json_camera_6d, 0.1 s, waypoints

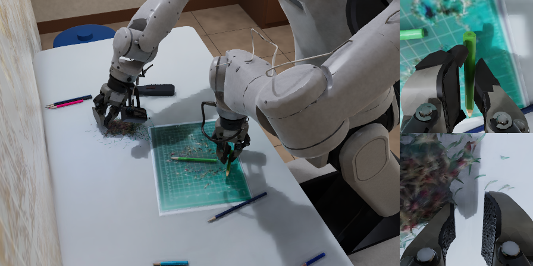R -275 -31 1230, -43 82 38, -73 -7 -68, 19. L 76 60 1090, 0 74 67, 99 12 -13, 4. Camera 814, 0 -74 -67
{"right": {"position": [-0.275, -0.031, 1.230], "rotation": [0.532, 0.567, -0.629, -0.729, -0.070, -0.680], "gripper": 0.019}, "left": {"position": [0.076, 0.060, 1.090], "rotation": [0.172, -0.660, 0.731, 0.985, 0.117, -0.126], "gripper": 0.004}}

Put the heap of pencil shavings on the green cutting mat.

{"right": {"position": [-0.235, -0.045, 1.245], "rotation": [0.528, 0.569, -0.630, -0.737, -0.062, -0.673], "gripper": 0.020}, "left": {"position": [0.078, 0.082, 1.104], "rotation": [0.162, -0.657, 0.737, 0.987, 0.108, -0.121], "gripper": 0.000}}
